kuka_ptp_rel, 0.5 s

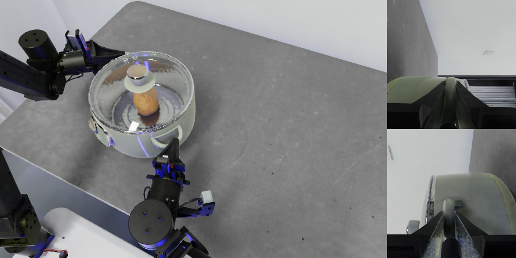R joints 72 117 52 66 55 90, 284 96 153, 96 28 -3, -4 0 -100, 12. L joints 30 119 57 64 79 -89, 453 345 158, 63 -78 -2, -2 -4 100, 12. Camera 86 -41 606, 47 22 -85, 43 -90 0

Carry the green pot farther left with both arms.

R: PTP_REL {A1 0.45, A2 6.87, A3 1.69, A4 4.81, A5 0.44, A6 0.38}
R: GRIP(0.0)
L: PTP_REL {A1 1.19, A2 6.21, A3 0.38, A4 6.43, A5 1.18, A6 -0.49}
L: GRIP(0.0)
